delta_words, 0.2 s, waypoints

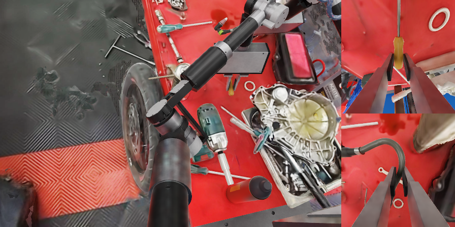R 354 726 582, -12 95 29, 98 7 19, 9. L 276 763 402, 9 96 -28, 100 -9 1, 15. Camera 835, 9 93 36, 100 -10 0

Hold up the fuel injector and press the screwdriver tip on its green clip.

R left 3 up 1 tipleft 1 close 5 L right 3 up 1 near 3 tipaway 0 close 5
